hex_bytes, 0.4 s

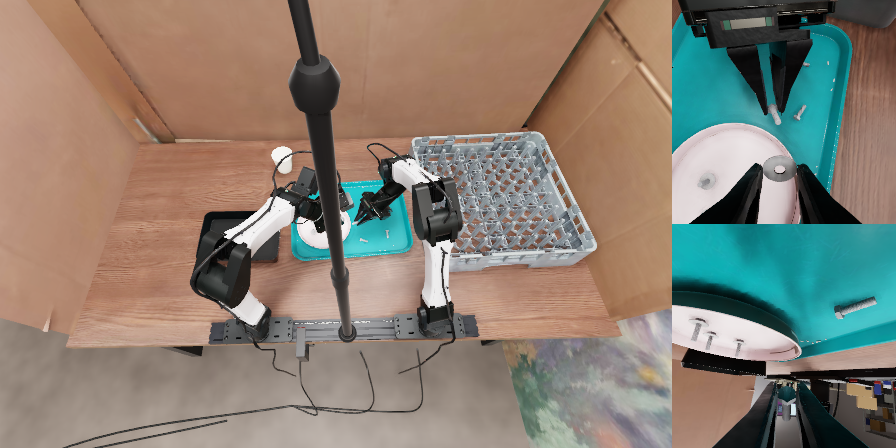R 60 908 515, -64 70 -32, 55 13 -82, 10. L -5 843 483, 60 78 18, 32 -2 -95, 20. Camera 989, -1 87 49, 100 2 0

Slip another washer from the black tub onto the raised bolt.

7FF800801800800800FFF83E81786D7FF80D7F2E50
